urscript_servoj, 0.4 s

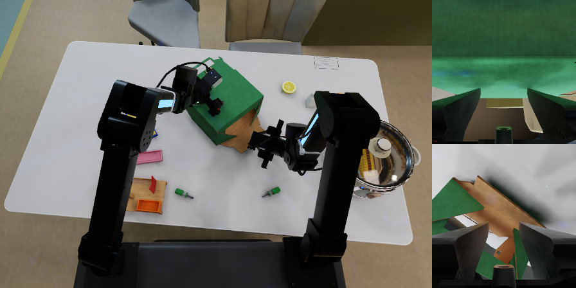R joints -1 135 40 49 -27 -70, 385 -175 58, 59 45 -67, -80 37 -46, 38. L joints -21 143 90 9 26 22, 521 -22 136, 44 -60 -67, 81 59 -1, 70. Camera -3 -4 912, 40 -2 -92, -4 -100 0
servoj([-0.0204, 2.3518, 0.6922, 0.8505, -0.4664, -1.2241]) # right
rq_move(139) # right
servoj([-0.3590, 2.4882, 1.5780, 0.1533, 0.4521, 0.3879]) # left
rq_move(42) # left

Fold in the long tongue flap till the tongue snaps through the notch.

servoj([0.0214, 2.2708, 0.6467, 0.7119, -0.3360, -1.7376]) # right
rq_move(255) # right
servoj([-0.3586, 2.5024, 1.5581, 0.0975, 0.4338, 0.3810]) # left
